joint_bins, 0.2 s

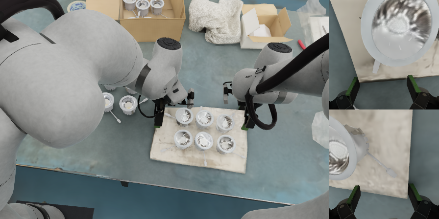R joints -15 22 11 -135 -9 143 -84, 447 -329 9, -23 -1 -97, 97 0 -23, 86. L joints -35 29 0 -122 -9 140 64, 419 -4 8, -20 2 -98, -98 -2 20, 86. Camera 4 -1 888, 46 -3 -89, 9 -99 7

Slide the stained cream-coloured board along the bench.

127 125 129 122 129 132 127 255 128 125 127 123 127 132 127 255
